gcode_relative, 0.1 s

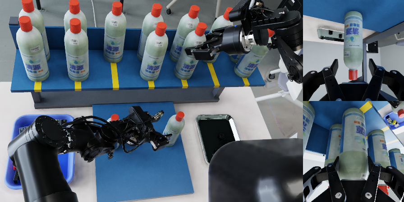R 548 -81 456, 49 55 -68, -75 66 0, 60. L 431 -37 173, 39 -78 -48, 89 45 -1, 72. Camera -7 193 994, 54 -20 -82, -10 -98 17

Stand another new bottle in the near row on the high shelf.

T1 G91 G1 X0.1 Y-0.4 Z-0.2 A-0.1 B0.1 C0.2 S73.0
T2 G91 G1 X0.5 Y1.3 Z-0.4 A0.1 B0.1 C0.1 S72.7
